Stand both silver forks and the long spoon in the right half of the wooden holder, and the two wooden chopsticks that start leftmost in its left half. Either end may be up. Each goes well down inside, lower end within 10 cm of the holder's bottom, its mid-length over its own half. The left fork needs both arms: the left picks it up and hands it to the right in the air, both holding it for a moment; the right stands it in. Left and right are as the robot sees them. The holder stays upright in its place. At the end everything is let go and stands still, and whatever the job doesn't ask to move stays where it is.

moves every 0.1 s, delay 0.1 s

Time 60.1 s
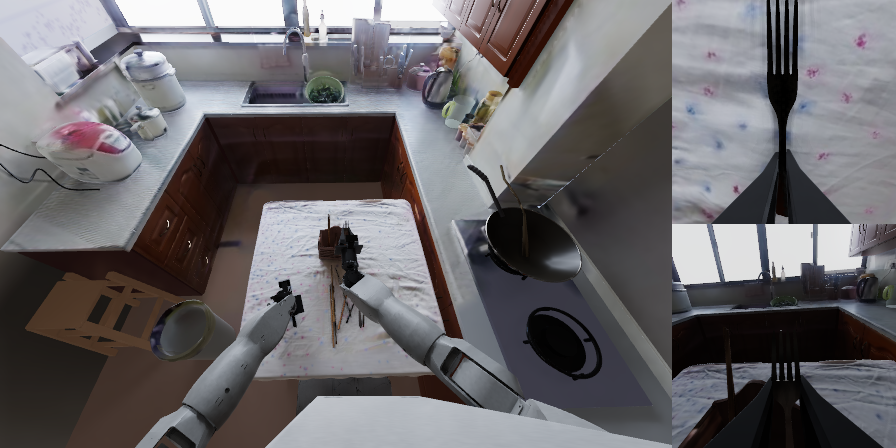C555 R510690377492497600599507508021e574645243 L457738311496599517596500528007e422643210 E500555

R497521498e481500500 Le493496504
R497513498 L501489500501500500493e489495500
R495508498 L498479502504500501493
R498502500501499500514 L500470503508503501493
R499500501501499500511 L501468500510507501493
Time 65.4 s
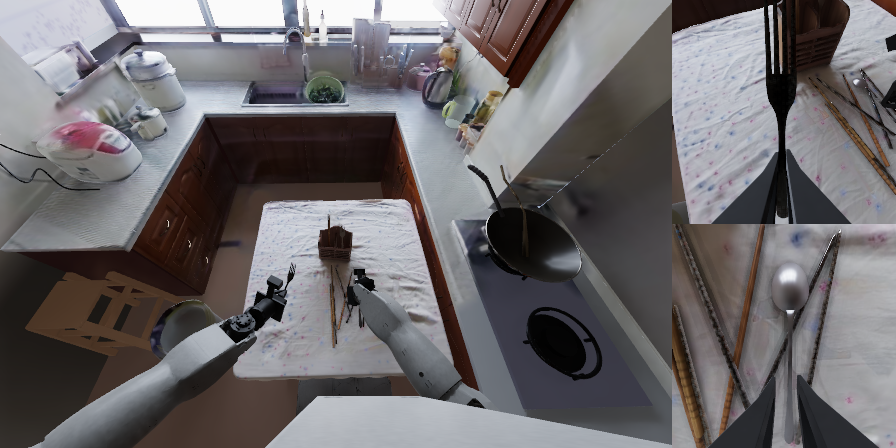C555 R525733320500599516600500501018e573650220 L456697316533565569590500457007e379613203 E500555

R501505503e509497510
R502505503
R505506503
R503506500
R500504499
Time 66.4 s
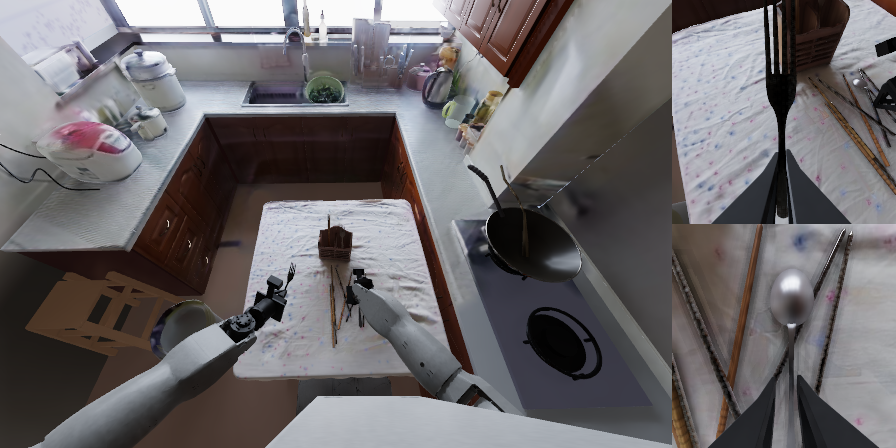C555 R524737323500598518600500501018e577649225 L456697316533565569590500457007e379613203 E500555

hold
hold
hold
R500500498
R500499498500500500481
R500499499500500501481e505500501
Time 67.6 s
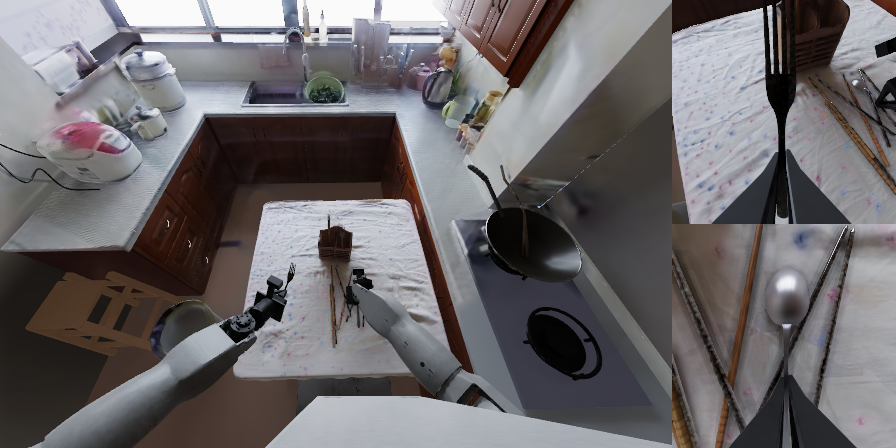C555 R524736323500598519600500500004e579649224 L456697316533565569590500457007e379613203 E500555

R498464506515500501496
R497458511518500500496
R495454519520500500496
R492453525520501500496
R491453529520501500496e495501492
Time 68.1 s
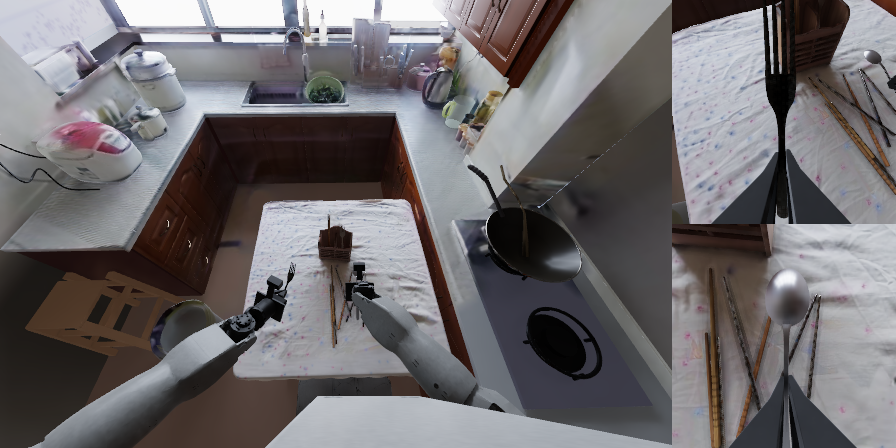C555 R522717329500588547600500500004e584649218 L456697316533565569590500457007e379613203 E500555

R490452530521501500496e489502491
R488452527521501501496
R482455522519500502496
R488454527520500501496e488502498
R491451531521501500496e484502499
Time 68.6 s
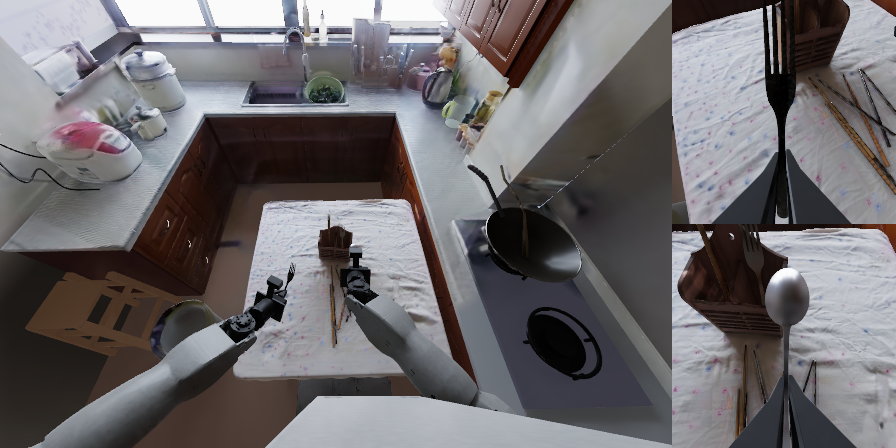C555 R518695344502565576600498499004e582649217 L456697316533565569590500457007e379613203 E500555

R493469517512502501496
R489489502503499502496
R497496500
R500497501
R501498501
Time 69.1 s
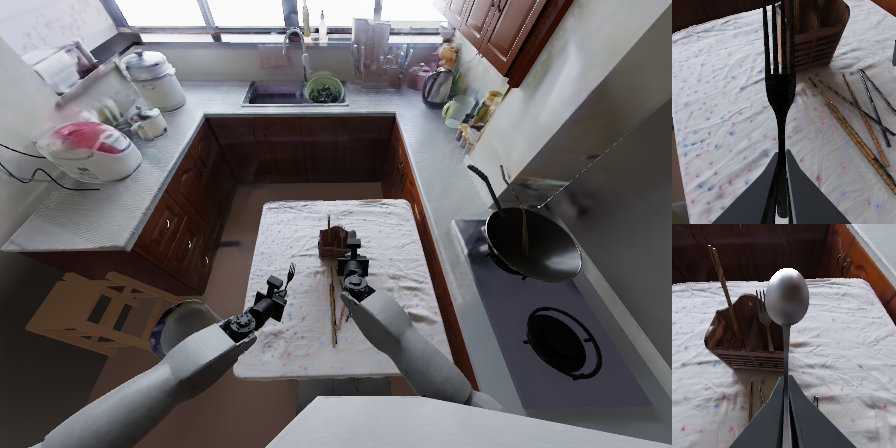C555 R516687349502556583600499498004e579650218 L456697316533565569590500457007e379613203 E500555

R500497501
R500498500
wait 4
R497495508505501500496
R495491517509501500496
R493488527514501499496
R491483534517501499496e478500513
R492487524512501499496e477500506
R489489521511502501496
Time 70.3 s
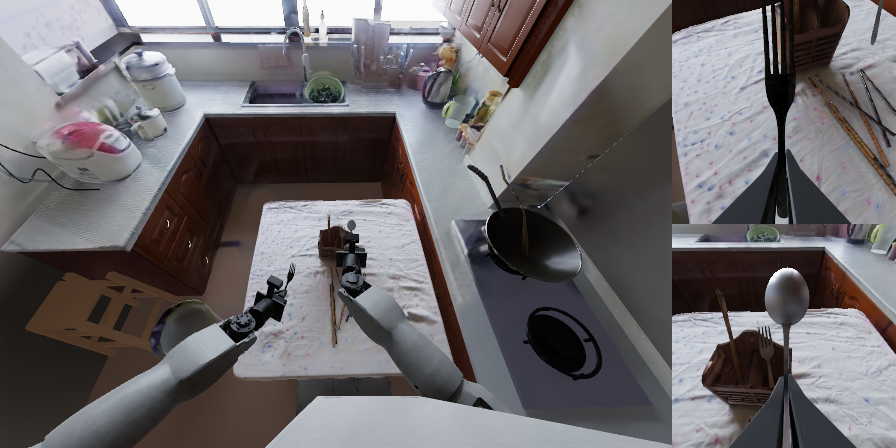C555 R515681361505536593600499495004e575650222 L456697316533565569590500457007e379613203 E500555

R485487525515500501496
R493492521510500499496
R496486527512502499496e481497516
R491483531517502499496e474495521
R489494520510501500496
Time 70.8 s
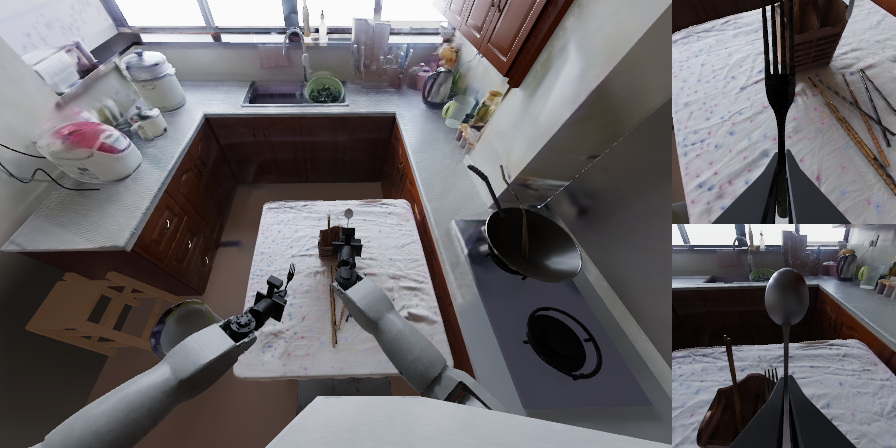C555 R513677372508513599600500492004e568649229 L457697316533565569590500457007e379613203 E500555

R487508512507499500496
R492520513510500500496
R496539505505501499496
R497538499
R496527496
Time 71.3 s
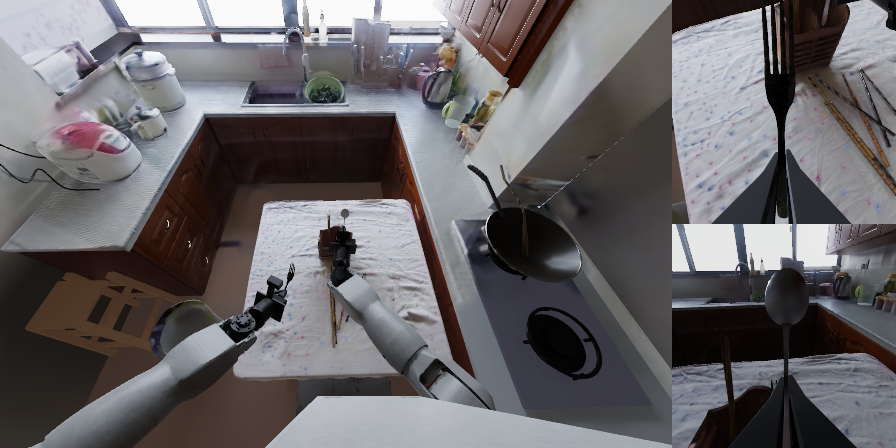C555 R510688376508502600600501492004e559647237 L456697316533565569590500457007e379613203 E500555

R494524496
R495522497
R495519499
R496518498
R496512498
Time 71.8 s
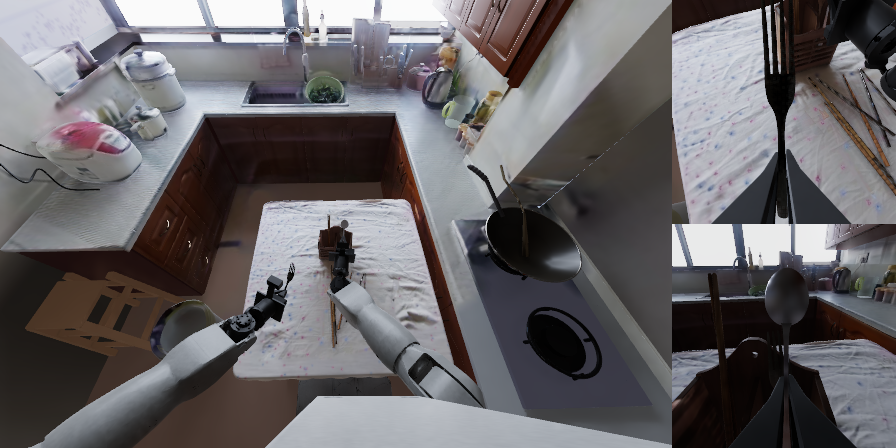C555 R509701374509503600600501491004e555646239 L456697316533565569590500457007e379613203 E500555

R496507499
R496503500500499499514
R496498501500499500512
R497497501500499500509
R498498500
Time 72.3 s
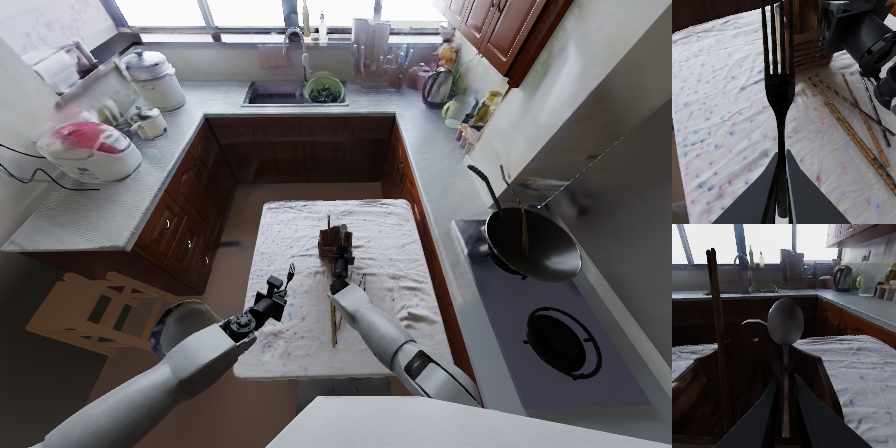C555 R509703374508503600600501492014e553645241 L456697316533565569590500457007e379613203 E500555

R498499500
R498499500
hold
hold
R499496490496500500500 L505497502502502498494
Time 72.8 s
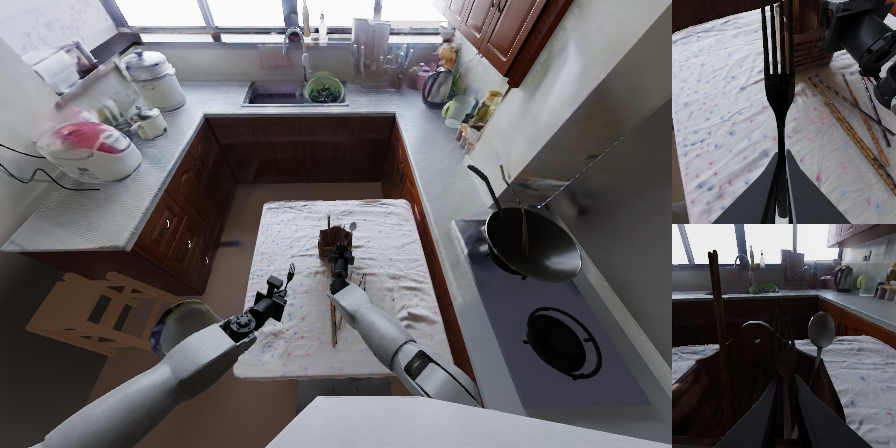C555 R509703374508503600600501492014e555646238 L456697316533565569590500457007e379613203 E500555

R498493480492500500500 L511496505503505496494
R500486470492495502500 L517495507504509494494
R507489464491491501500 L519493511506510493494
R514496474494494499500 L510493511505506495494
R518493484498491500508 L511494511504507495494
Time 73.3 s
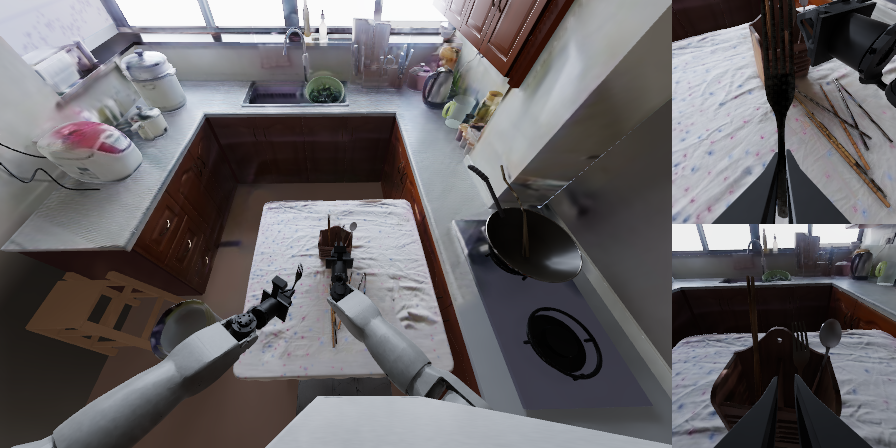C555 R507697363498515599600501502014e566649227 L464696318547557567584495446007e380614205 E500555

R514487488500484501508 L518493510505510493494
R514475490503481501505 L520492513506511493494
R523483491503482500500 L521491514506511492494
R523486490502482500507 L521492514506511492494
R520485489502482500507 L521492515506511492494
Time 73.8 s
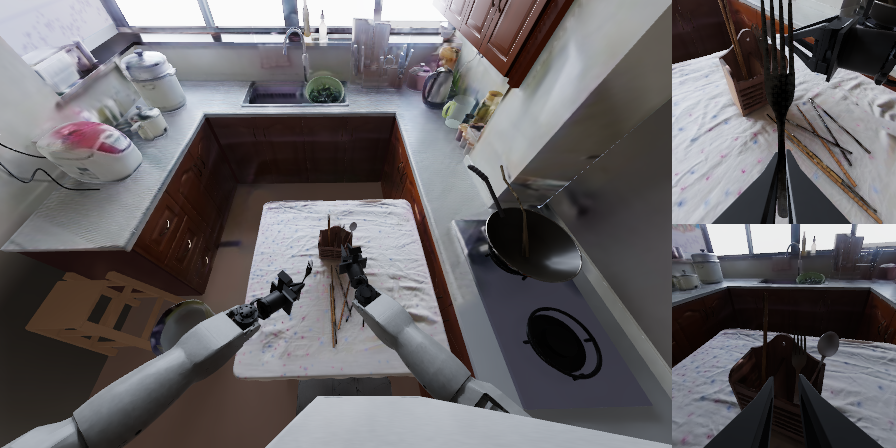C555 R512688358466512593594504534024e587648222 L474692323567543560570490429007e384618211 E500555

R517483489503482500500 L521492514506511492494
R517483490503482501500 L521491514507511492494
R517483491503482501506 L521491514507511492494
R518480493503482500506 L522491514506511492494e520516516
R518479494504482500500 L522491514506511492494e522516517
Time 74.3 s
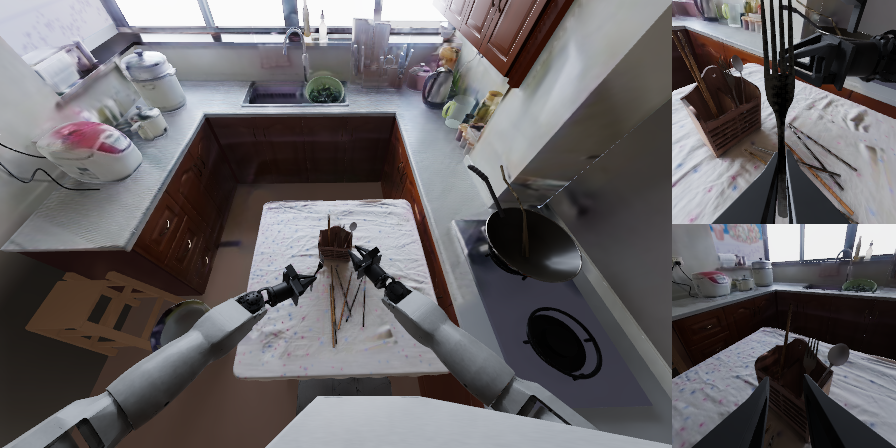C555 R517681351436508576577504564032e607642223 L486689327584526547551488415007e391624219 E500555

R517479493504482501500 L523491513506510492494
R517481493503482501512 L522491515506510492494
R516481493503482500512 L522490515506511492494
R515481493503482500506 L522491515506511492494
R514481493503482501500e515488513 L522490515506511491494
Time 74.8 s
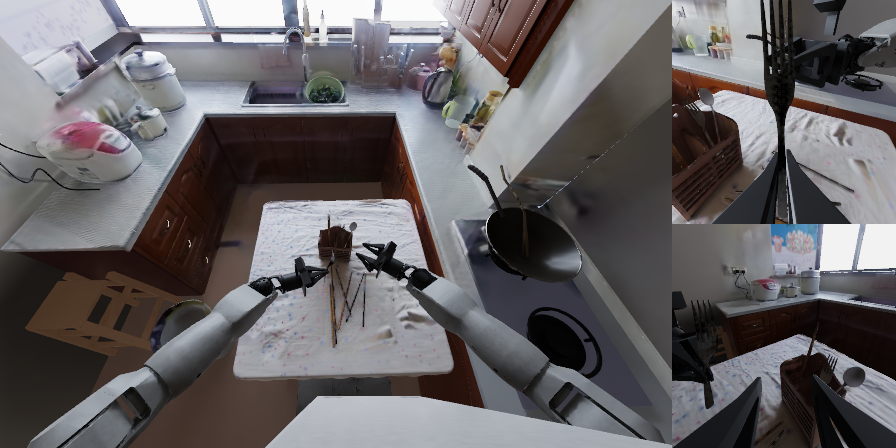C555 R522671345413502549550502587043e620635229 L497686332595509531531492405007e401631228 E500555

R510485492502483501500e509491513 L522490514506510492494
R506488493502486500500 L520491513505509493494
R501492492501489500500 L515493510504507495494
R498493495501492500500 L511494509503504496494
R496495495500493500500 L508496506502504496494
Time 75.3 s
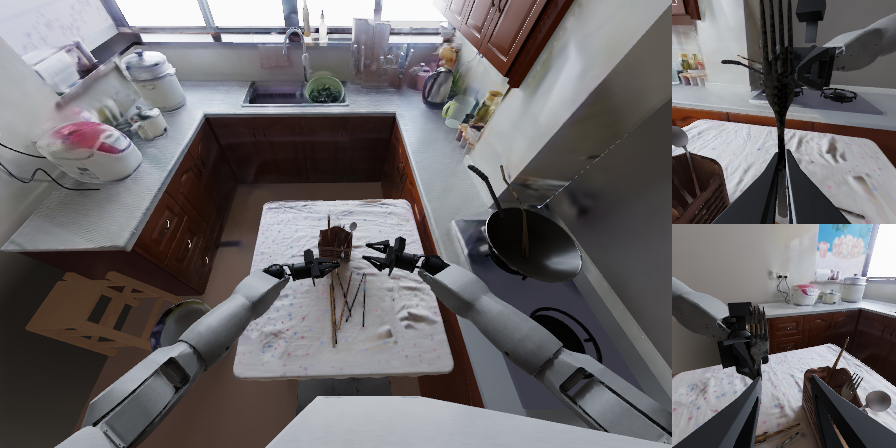C555 R524666341404501527527500596043e624632234 L506682337599496516516497401007e412635239 E500555

R495496494500494500500 L506498504502504497494
R497496496500496500500 L505498504502503498494
R497497497500496500500 L506496504502502498494
R496497496500495500500 L506496504501502498494
R496497496500496500500 L506496504501503498494
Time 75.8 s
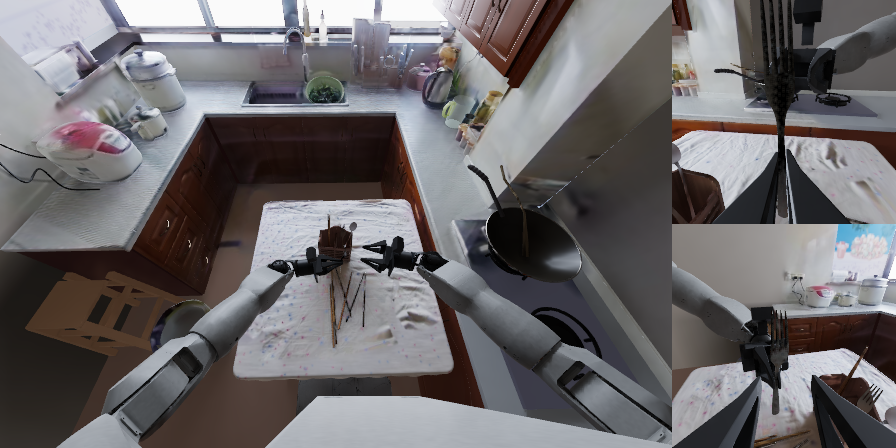C555 R522665337401501517517500599043e624631236 L508682338599492511511499401007e416636242 E500555

R497497499 L504497503
R499498500 L502498503
hold
hold
hold
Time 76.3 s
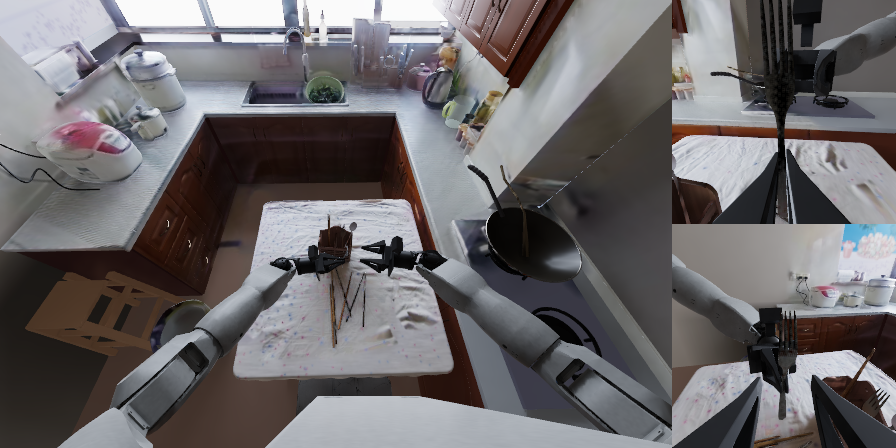C555 R521665337401501515515500599043e623631238 L509681339599491509509499400007e418636244 E500555

hold
R490500502
R480501504
R473500504
R475499504
R481500504
R489501504
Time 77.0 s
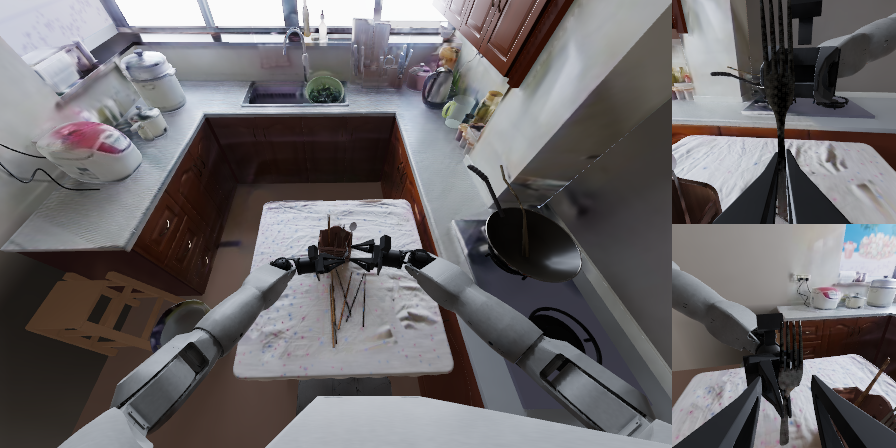C555 R511665338401499515515501599043e618633240 L509681339599491509509499400007e418636244 E500555

R490500503
R491500502
R492500502
R492499501
R492500501
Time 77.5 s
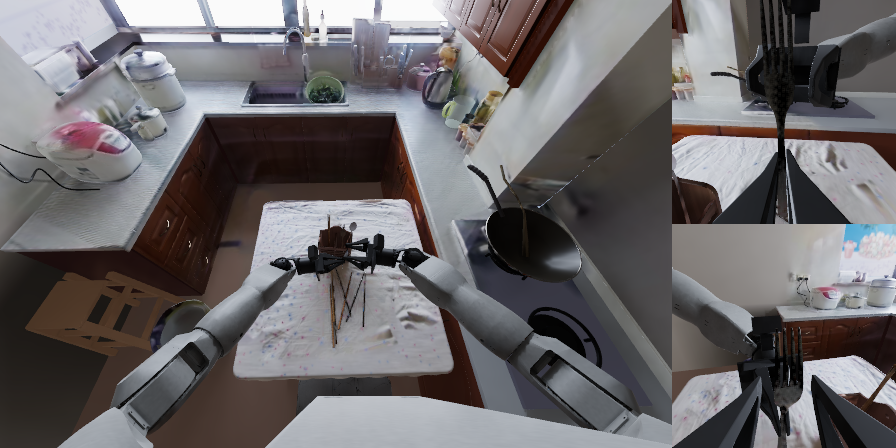C555 R507665339401500515515501599043e615635242 L509681339599491509509499400007e418636244 E500555

R493500502
R494500502
R496499501500499499460
R499500501500499499460
R501500502501500500472
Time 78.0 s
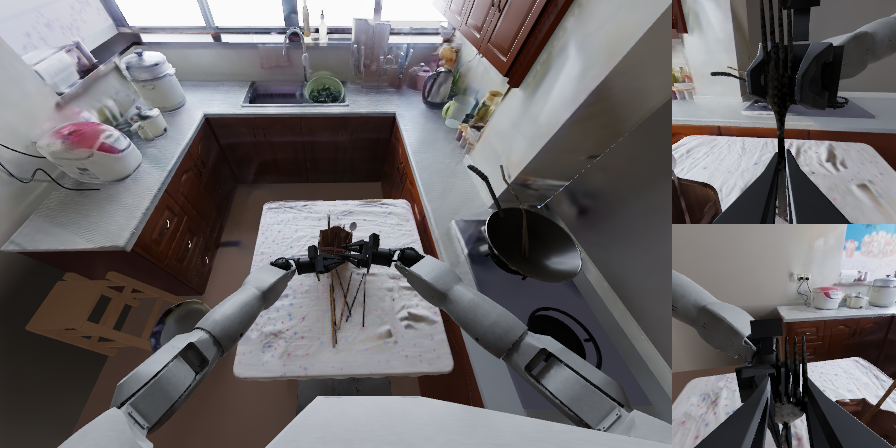C555 R505665340401500515515501599020e613635243 L509681338599491509509499400007e418636244 E500555

R500500500501500500481
R500501500500500500481
R500500500500500500481
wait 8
L500499500500500500524
L499499500500500500524
L500499500500500500518
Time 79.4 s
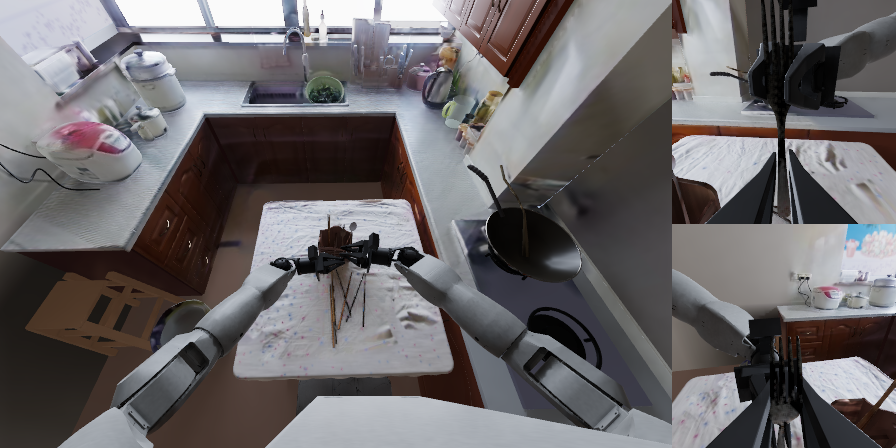C555 R505666340401500515515501599020e613635243 L509682338599491509509499400026e418636244 E500555

R500498500 L500498500
R500498500
R500498500
hold
L492500499
L483501498
R500499505500505499490 L472502496500499500500
R500499511500510499490 L464502496500497501500
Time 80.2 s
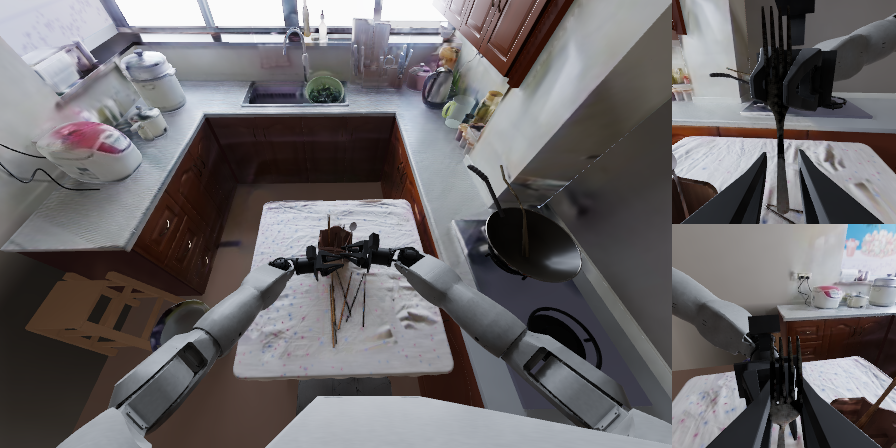C555 R505666341402501517517500598020e613636242 L505681338599490509509500400028e414635242 E500555

R500498516500515499490 L461503492498492504500
R499501518499518498490 L463503487496488507500
R497500517499518499490 L467502483496487508500
R495499517499518499490 L470502482496486508500
R496499518499519499490 L472500483496486508500e471485460
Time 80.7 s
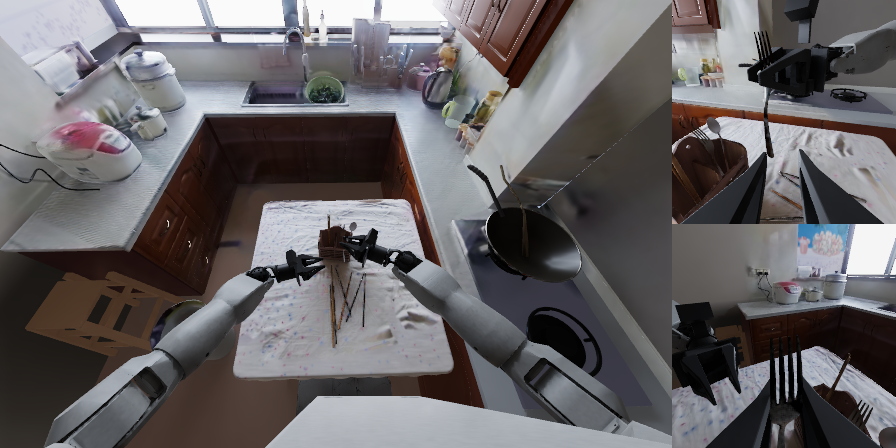C555 R506666353412504548548500588020e610638237 L488681336595500531531498405028e400630230 E500555

R496498519499519499490 L474499482496486508500e474485461
R496498518499518499490 L474501482495486507500
R495498519499518499490 L476501480495487507500
R496497520500519499490e469511491 L474502482496486508500
R496497520500519499490e466511492 L473500484496485508500
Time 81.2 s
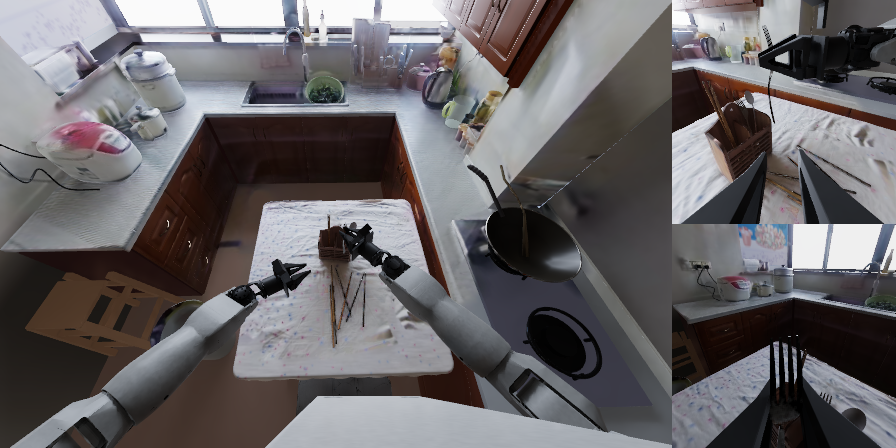C555 R507666364435508576576498565020e600643234 L475680330582515555556497417028e388622214 E500555

R494498518499519500490 L474499484496486508500
R493500518499518500490 L475499483496486508500
R495500520499518499490 L485501487497493504500
R497500521499519499490 L496502491
R496502521499519499490
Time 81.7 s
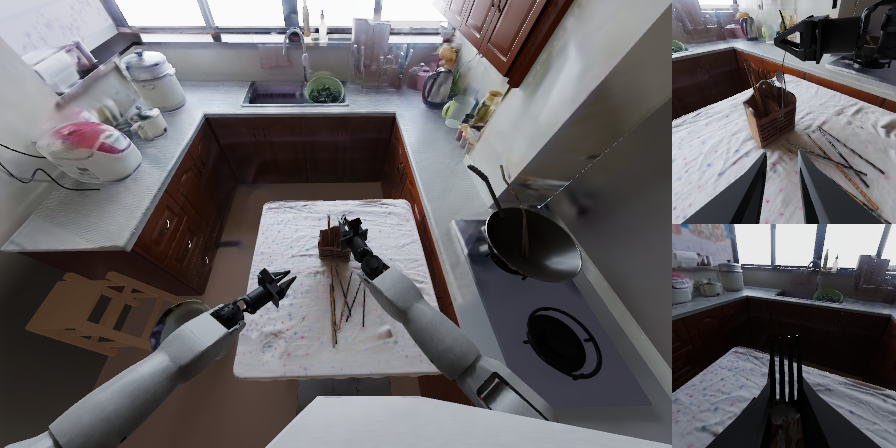C555 R507667374466510594594496535020e584647233 L465680325569525568570500429028e381615204 E500555

R495504521499519499490
R495516514500514500490
R496527507500508500490
R498526502499504500490
R503530499e487499499
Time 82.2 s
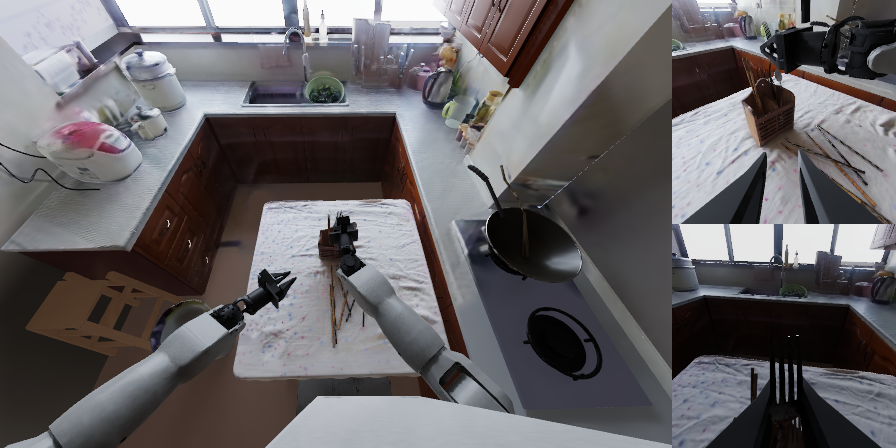C555 R505676380487511598599496514020e568648236 L465680325569525568570500428028e381615204 E500555

R503532496e488499498
R501530495
R497530493
R498529494
R499526496
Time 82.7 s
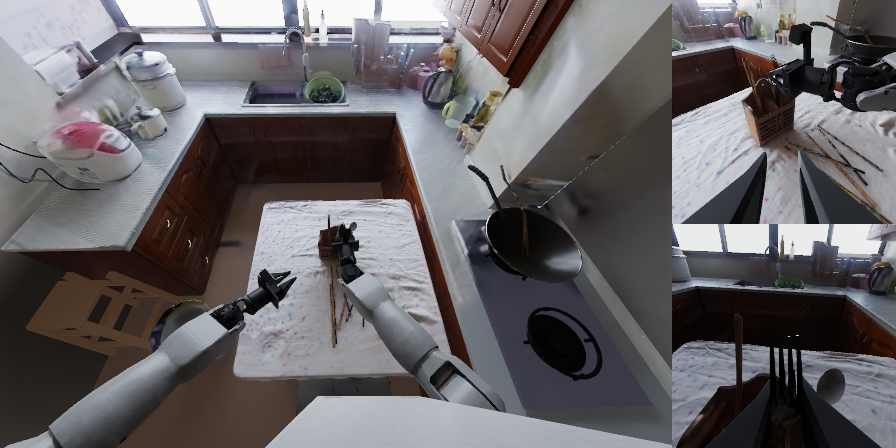C555 R507692378488511599599496512020e565648236 L465680325569525568570500429028e381615204 E500555

R499522497
R499512500
R499506501
R498500501501500500516
R498498501501500500516
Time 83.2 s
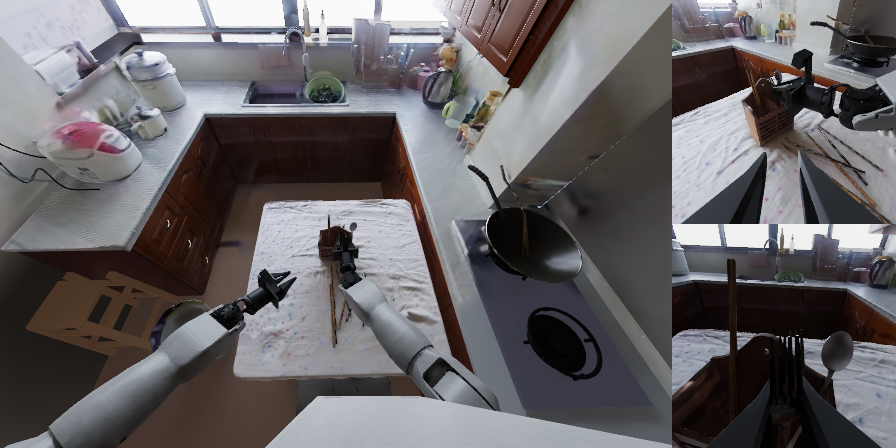C555 R508699377488512599599496512021e562647237 L465680325569525568570500429028e381615204 E500555

R498498500500500500514
R499498500
hold
hold
hold
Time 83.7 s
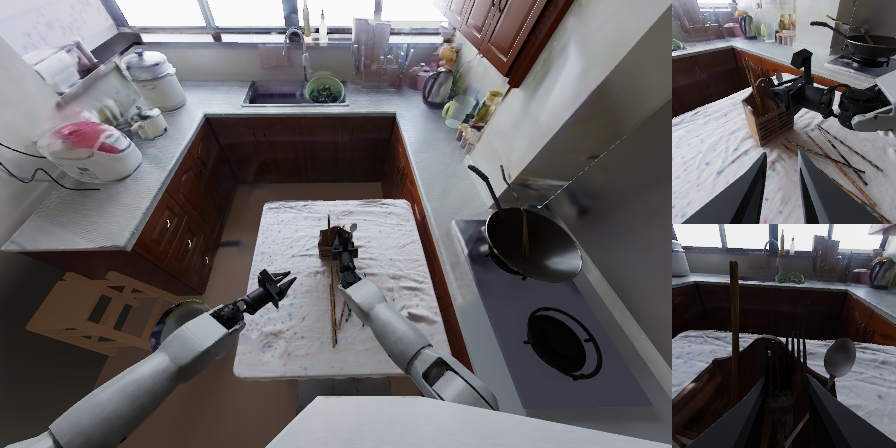C555 R507699377488512599599496512034e563648235 L465680325569525568570500429028e381615204 E500555

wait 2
R501496492497500499500
R502494484494500499500
R503490473491500500500
R508495465488501498500
R511496461487501499500
R509494465489500501500
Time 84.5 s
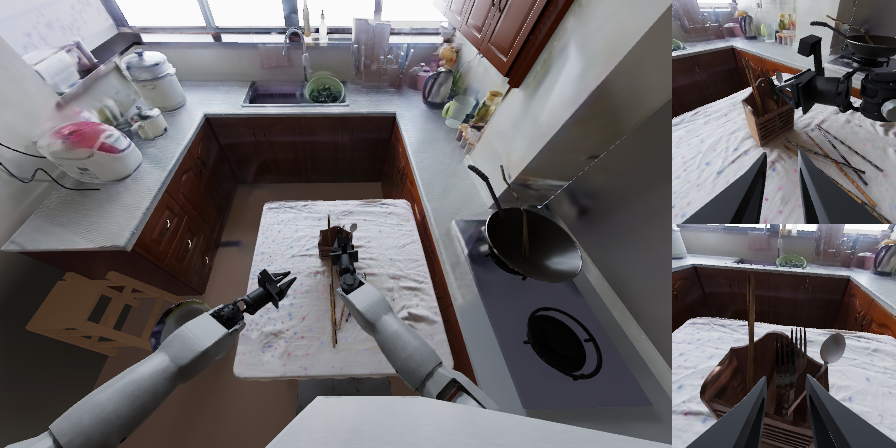C555 R507694365489528595599495513034e568649225 L465680325569525568570500429028e381615204 E500555

R507492473492500501500
R506495478493500500500
R505496482494500501500
R505495486496500501500
R505497488496500500500
